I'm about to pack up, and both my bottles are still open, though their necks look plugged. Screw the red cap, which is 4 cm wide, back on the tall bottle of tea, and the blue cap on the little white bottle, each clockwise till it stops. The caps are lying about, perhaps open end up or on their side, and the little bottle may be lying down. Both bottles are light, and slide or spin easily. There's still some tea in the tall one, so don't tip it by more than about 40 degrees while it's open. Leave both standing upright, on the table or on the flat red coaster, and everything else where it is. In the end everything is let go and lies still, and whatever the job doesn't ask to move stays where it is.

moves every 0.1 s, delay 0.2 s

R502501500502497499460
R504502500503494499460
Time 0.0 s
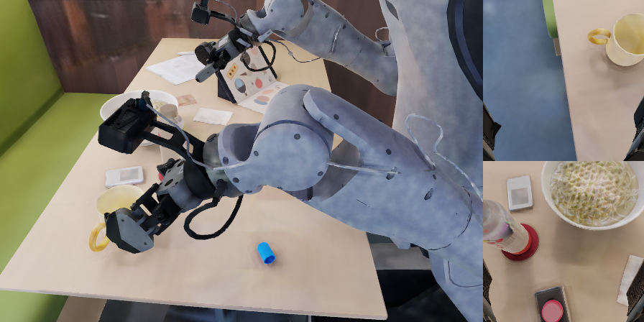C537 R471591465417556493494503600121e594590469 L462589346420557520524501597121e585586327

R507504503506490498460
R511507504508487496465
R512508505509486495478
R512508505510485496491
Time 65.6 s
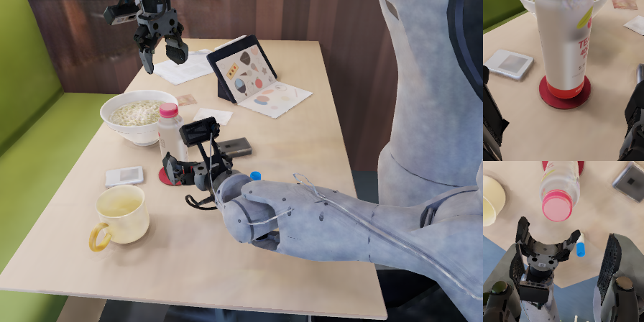C537 R459579441500600499567501575068e528482464 L471618419445511583583501556107e573586330

L504497496
Re503495485 L502499497
Re503495485
R499499503
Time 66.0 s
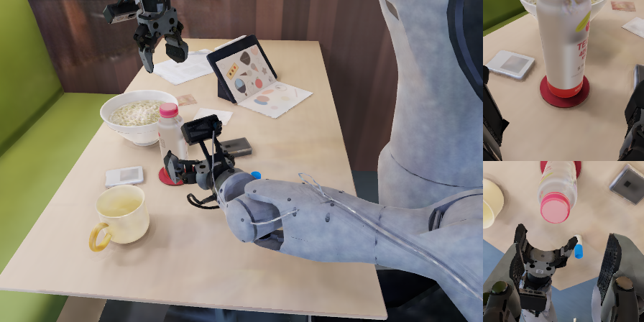C537 R460579440500600498567501575068e528481462 L472616418445511583583501556107e574586329

hold
hold
hold
hold
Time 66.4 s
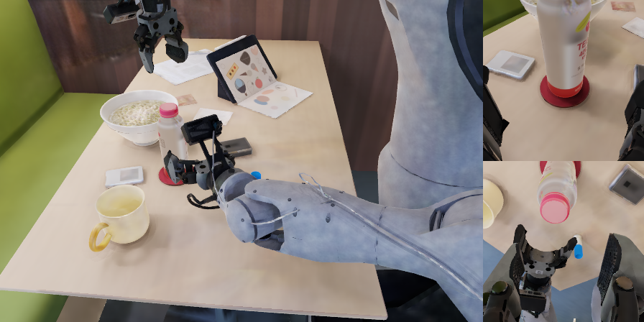C537 R459578441500600499567501575068e528480460 L472617418445511583583500556107e574586329

hold
hold
hold
hold
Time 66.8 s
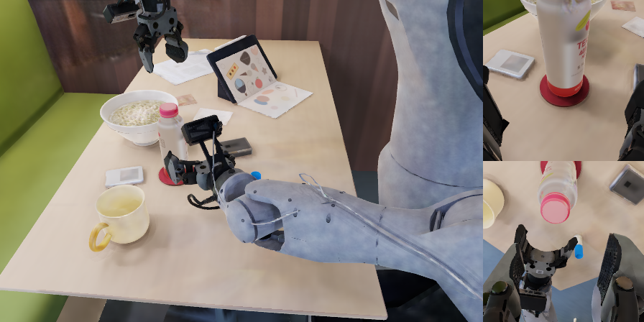C537 R459578441500600499567501575068e528480459 L472617418445511583583500556107e574586329

hold
hold
hold
hold
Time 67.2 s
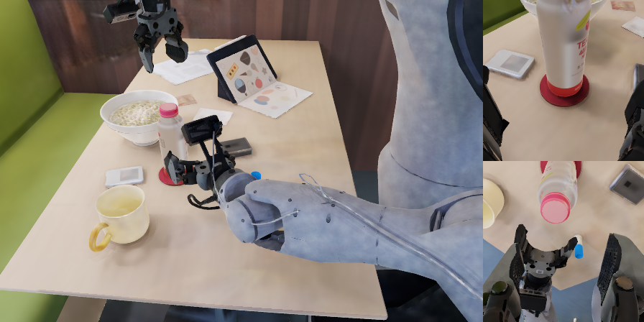C537 R459578441500600499567501575068e528480459 L472617418445511583583500556107e575586329

done
